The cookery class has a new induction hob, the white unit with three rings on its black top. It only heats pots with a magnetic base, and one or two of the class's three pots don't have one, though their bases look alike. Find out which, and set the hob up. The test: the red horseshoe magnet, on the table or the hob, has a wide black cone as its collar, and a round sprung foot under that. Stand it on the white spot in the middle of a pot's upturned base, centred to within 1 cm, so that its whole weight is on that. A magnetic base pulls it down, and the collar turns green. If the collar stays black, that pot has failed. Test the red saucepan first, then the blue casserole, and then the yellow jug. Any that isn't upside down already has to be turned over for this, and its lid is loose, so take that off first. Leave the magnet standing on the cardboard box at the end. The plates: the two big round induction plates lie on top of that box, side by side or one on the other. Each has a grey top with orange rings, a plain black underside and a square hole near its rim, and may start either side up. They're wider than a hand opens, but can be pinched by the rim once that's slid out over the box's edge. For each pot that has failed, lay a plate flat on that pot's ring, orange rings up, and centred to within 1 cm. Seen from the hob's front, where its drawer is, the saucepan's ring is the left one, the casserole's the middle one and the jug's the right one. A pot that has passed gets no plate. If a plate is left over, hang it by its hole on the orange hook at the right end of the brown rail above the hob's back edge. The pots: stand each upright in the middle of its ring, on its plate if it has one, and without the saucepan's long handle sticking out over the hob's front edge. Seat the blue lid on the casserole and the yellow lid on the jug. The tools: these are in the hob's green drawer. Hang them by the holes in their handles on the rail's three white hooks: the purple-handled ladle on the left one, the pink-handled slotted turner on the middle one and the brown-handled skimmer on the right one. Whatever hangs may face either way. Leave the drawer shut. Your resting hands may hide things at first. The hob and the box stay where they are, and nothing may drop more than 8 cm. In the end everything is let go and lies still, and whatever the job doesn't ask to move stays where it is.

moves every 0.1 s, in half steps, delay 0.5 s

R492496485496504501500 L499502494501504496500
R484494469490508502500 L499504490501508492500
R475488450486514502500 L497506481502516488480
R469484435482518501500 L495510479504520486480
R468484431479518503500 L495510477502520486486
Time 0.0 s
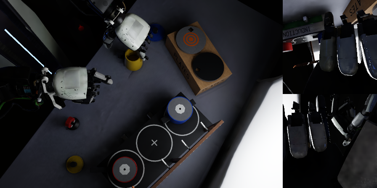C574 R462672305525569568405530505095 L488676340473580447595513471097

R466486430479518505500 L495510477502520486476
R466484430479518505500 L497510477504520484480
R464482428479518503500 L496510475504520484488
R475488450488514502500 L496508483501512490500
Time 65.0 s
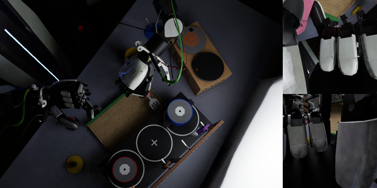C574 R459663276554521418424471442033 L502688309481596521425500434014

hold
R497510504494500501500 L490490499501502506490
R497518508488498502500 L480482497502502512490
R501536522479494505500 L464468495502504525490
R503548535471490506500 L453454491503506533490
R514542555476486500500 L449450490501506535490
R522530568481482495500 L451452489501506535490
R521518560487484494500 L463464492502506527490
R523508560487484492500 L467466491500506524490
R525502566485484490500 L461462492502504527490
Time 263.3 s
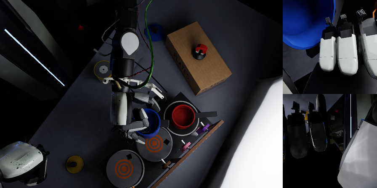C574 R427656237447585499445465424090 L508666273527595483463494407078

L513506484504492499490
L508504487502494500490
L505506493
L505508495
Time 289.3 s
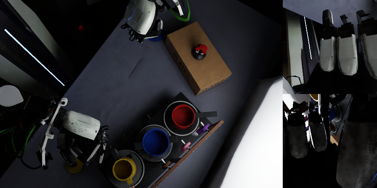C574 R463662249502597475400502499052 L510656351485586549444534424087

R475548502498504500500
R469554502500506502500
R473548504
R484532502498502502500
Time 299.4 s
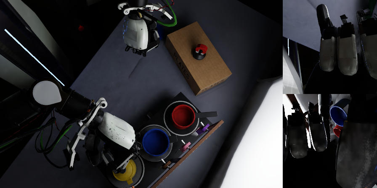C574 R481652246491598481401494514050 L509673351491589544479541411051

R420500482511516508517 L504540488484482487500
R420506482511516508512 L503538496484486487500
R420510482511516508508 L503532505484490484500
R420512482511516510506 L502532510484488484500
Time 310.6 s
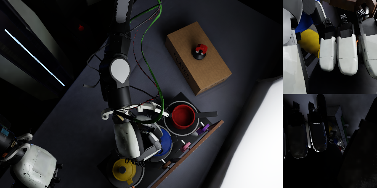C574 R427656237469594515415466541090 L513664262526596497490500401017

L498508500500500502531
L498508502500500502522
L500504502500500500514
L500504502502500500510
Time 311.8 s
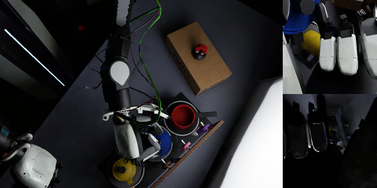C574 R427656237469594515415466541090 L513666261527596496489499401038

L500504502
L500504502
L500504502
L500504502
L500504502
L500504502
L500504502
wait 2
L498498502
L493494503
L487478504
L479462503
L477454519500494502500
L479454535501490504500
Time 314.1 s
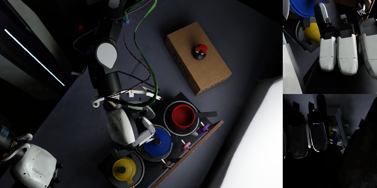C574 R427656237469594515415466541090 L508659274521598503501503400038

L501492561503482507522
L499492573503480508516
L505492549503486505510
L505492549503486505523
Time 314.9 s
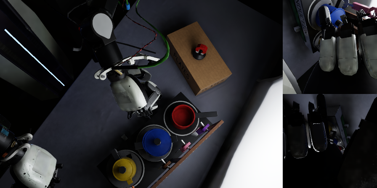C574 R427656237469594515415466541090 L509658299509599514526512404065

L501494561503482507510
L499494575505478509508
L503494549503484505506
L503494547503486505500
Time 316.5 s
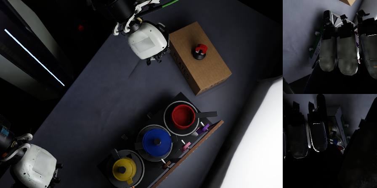C574 R427656237469594515415466541090 L509657341483595525559530425091

L500498512
L500498512500496502500
L500496512
L500496512500496502500
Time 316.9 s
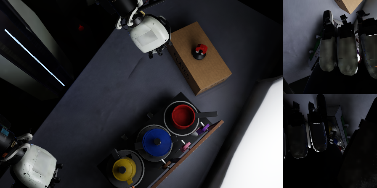C574 R427656237469594515415466541090 L510656347480595525563532429091

L501498506
hold
hold
hold
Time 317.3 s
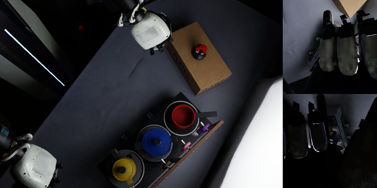C574 R427656237469594515415466541090 L510656350478594525564533431091

R516500504500496498500
R531500511500492498500
R552500516501484494488
R571500523499478492488
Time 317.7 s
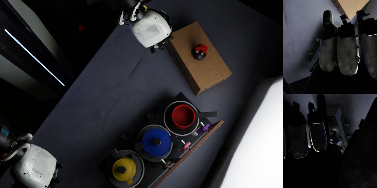C574 R427656237469594515415466541090 L510656351477594525565534432091

R569500522499480492493
R571500523499480494481
R575500523499478494483
R579500526499478492489
R554500518501484494500
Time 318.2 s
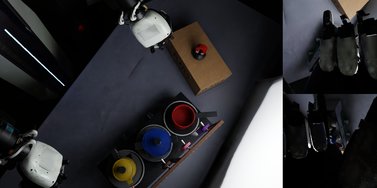C574 R432656238471595514413468537090 L510656351477594525565534432091

R552500518501484494484
R564502520499482494484
R573502523499480494489
R554500520499484494500
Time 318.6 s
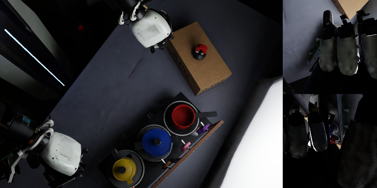C574 R445656242475596510407473525070 L510656351477594525565534432091

R554500520501484494500
R564502522499482494500
R574502521499480492500
R554502520501484494500
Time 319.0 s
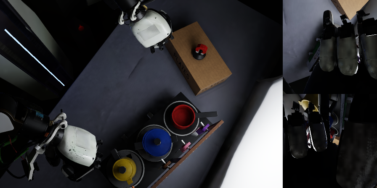C574 R458656246479597507403478513053 L510656351477594525565534432091

R552502520501484494500
R562504521499482494500
R575504523499480494500
R553502522501486496500
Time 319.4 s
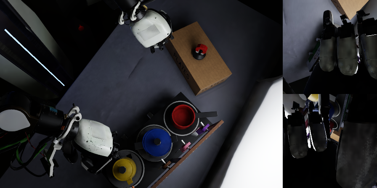C574 R467656249482598505402482504052 L510656351477594525565534432091

R553502522503486494500
R564504522501482494500
R574502521499480492500
R552502520501486494500
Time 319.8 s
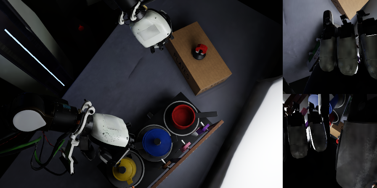C574 R480656252487599502401487491052 L510656351477594525565534432091

R549504521501486494500
R552504520501486496500
R554504518501486494500
R548502519501488494500
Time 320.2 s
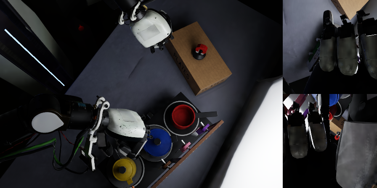C574 R491655256491600501402492479052 L510656351477594525565534432091

R534504515501492496500
R527504512500494498500
R523504509500494500500
R519504509502494500500
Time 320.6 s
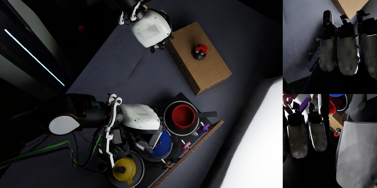C574 R501655259495600500405496470052 L510656351477594525565534432091

R517504507502496498500
R517502507500496498500
R517504507
R517504509500496498500
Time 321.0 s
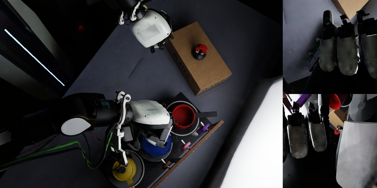C574 R507655261498600500407498464052 L510656351477594525565534432091

R511504508
R505504505
hold
hold
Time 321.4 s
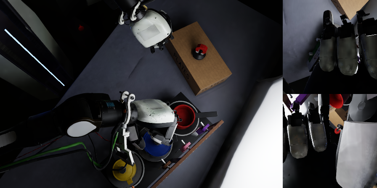C574 R511655262499600500408499461052 L510656351477594525565534432091

hold
hold
hold
hold
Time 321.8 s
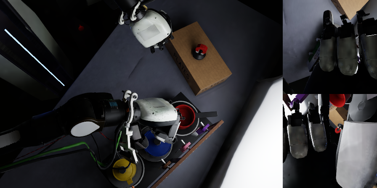C574 R512655263500600500408501460052 L510656351477594525565534432091

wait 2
R501512496
R501524494
R501532492
R501528492
R503522494
R503518496
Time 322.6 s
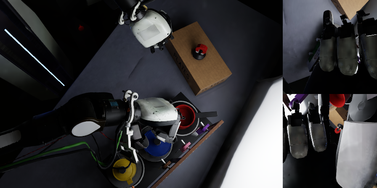C574 R513656263500600500408501460052 L510656351477594525565534432091

R503514496
R501514496
R501514496
R503514496
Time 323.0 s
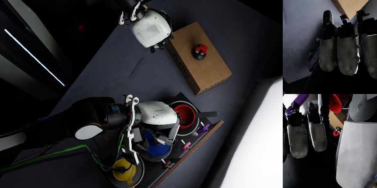C574 R513661262500600500408500460052 L510656351477594525565534432091

R502508498500500502460
R500502500500498500460
R500500500500500500464
R500500500500500500481
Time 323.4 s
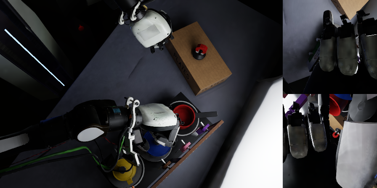C574 R513664261500600500408500460052 L510656351477594525565534432091

R500500498500500500487
R498500500500500500487
R498500498500500500487
hold
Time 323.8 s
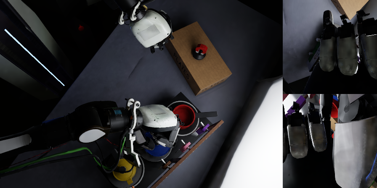C574 R514665261500600500409500459019 L510656351477594525565534432091

hold
hold
hold
R496498499503500508490
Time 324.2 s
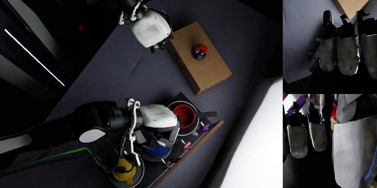C574 R514666261500600500409500459017 L510656351477594525565534432091

R494496501506500517490
R494500499506504515490
R498502498503502507490
R500506500
R500508500
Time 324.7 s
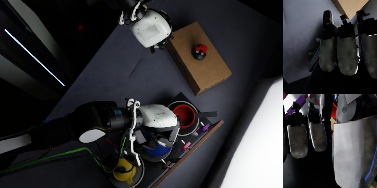C574 R514666261499600500409499458017 L510656351477594525565534432091

R500504498
R500504498
R500504498
R498504500
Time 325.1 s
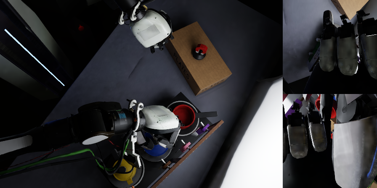C574 R512666261492600503409494459017 L510656351477594525565534432091

R498504500
R498504500
R498504500
R498504500
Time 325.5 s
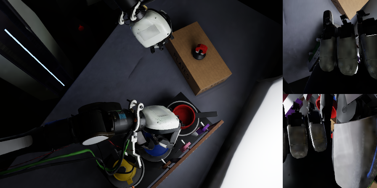C574 R513666261493600503409495459017 L510656351477594525565534432091

R498504500
R498504500
R498504500
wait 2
R498506500
R498508500
R498506502500500502532
R498506502500500502532
R498506500500502502523
R498502500502502502515
R498504502502500502510
R498504502502500502508
R495504503502500502506
R495504503502500502505
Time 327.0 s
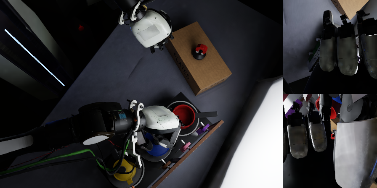C574 R513667261493600503409495459030 L510656351477594525565534432091

R496504501502502502505
R496504501502502502505
R496504501500500502505
R496504501500500502505
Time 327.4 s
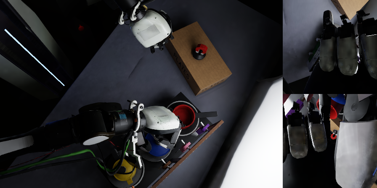C574 R513666260493600502409495459037 L510656351477594525565534432091

R496504499500500502505
R496504501502500502505
R496504499502500502505
R496504499502502502505
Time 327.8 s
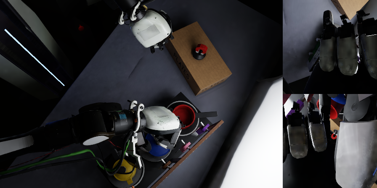C574 R513666260493600503409495459038 L510656351477594525565534432091

R496504501
R496504501
R496504501
R496504501
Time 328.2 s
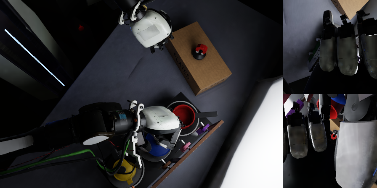C574 R513666260493600502409495459038 L510656351477594525565534432091

R496504501
R496504499
R496498499
R496494501
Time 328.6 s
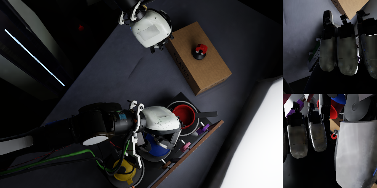C574 R513666260493600503409495459039 L510656351477594525565534432091

R502494500
R508496499
R508496503502500502460
R506496503500500500460
R504494503500500500475
R502494500500500500487
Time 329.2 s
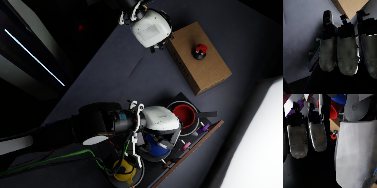C574 R513666260493600503409494459039 L510656351477594525565534432091

R504494501500500498487
R504494501500500498487
R502494500
R502494500
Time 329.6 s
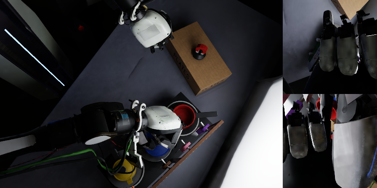C574 R513667261491600503409493459017 L510656351477594525565534432091

R502494500
R502494500
R502494500
R502494498
R502494498
R502494498
R504494499
R504494499
R502494498
R502494500
R502494500
R500496502
R495498503
R493498505
R491498507
R493498507
R495498503
hold
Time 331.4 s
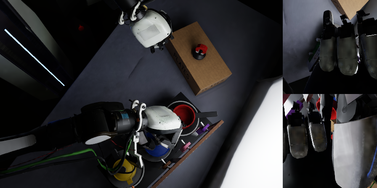C574 R513667261491600503409493459017 L510656351477594525565534432091

hold
hold
R500498502502500500514
R500496502502500500513
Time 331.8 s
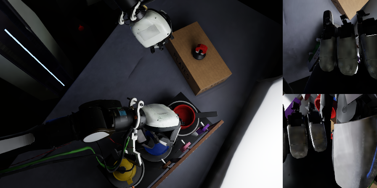C574 R513666262492600502409494459017 L510656351477594525565534432091

R500494500502500500509
R502492498500500500506
R502482500500502500505
R502474500500502500505
R504456503498500498515
R505440505499500496515
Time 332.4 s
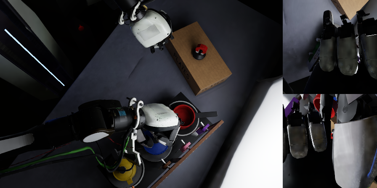C574 R512667262492600503409494459018 L510656351477594525565534432091

R506454503501498496512
R504476499500500498508
R501492496500502498506
R503496496498500500505
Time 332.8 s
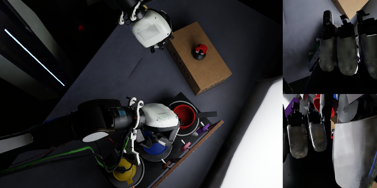C574 R511665262490599504409492459021 L510656351477594525565534432091

R505494497498500498505
R504494499498500498505
R502494498498500498505
R502494498
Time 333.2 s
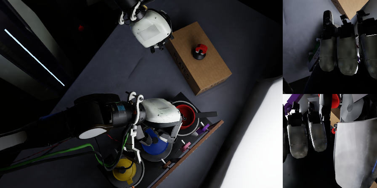C574 R512659264491599504409493459029 L510656351477594525565534432091

R504494499
R504494499
R504494499
R504494499
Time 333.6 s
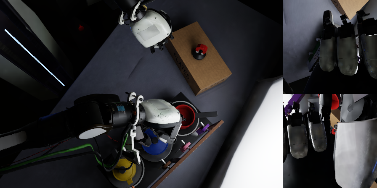C574 R512659263491600503409493459030 L510656351477594525565534432091

R504494499
R504492499
R502490500
R494482499500502500500
R486472498500504500500
R461472490500510502500
R438480481497518506500
R444490480497514506500
R442494479497514506506
R434496478499518506506
